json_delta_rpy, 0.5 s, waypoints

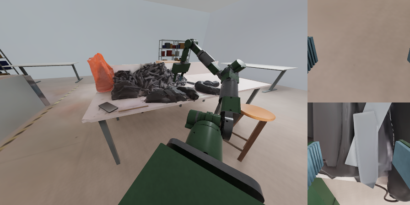R 386 -824 171, 18 -11 -98, -45 -89 1, 68. L 642 403 -417, 75 2 -67, 2 -100 -2, 86. Base. Head -55 30. Camera 112 -42 391, 49 -71 -50, -82 -57 0

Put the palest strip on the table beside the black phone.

{"right": {"position": {"x": -16.9, "y": -13.7, "z": -71.7}, "rotation": {"roll": 5.7, "pitch": 10.9, "yaw": 3.9}, "grip": 0.63}, "base": {"forward": 0.1, "left": -0.1, "turn_left": 0.0}}
